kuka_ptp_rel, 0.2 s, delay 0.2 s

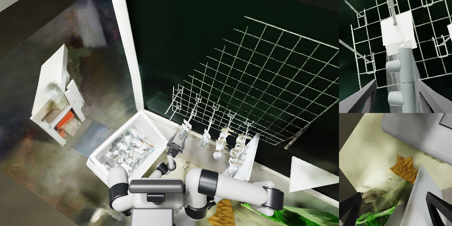R joints -62 96 -124 -142 -37 26 -59, 18 -235 578, -40 -7 -91, 84 36 -40, 89. L joints 26 11 -39 -106 -37 -33 19, 373 -104 693, 76 -43 49, -37 -90 -22, 54. Camera -126 -45 1822, 50 1 -86, 1 -100 0

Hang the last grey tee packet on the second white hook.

L: PTP_REL {A1 2.91, A2 5.87, A3 1.57, A4 -8.70, A5 4.57, A6 0.84, A7 -6.31}
L: GRIP(55.6)
